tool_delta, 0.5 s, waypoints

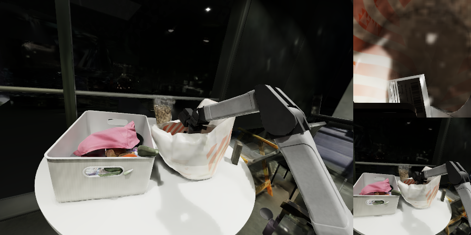R 123 373 575, 13 86 49, 96 2 -29, 63. Camera 415, 5 30 95, 98 -18 0

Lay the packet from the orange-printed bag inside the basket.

R488487456497485493494
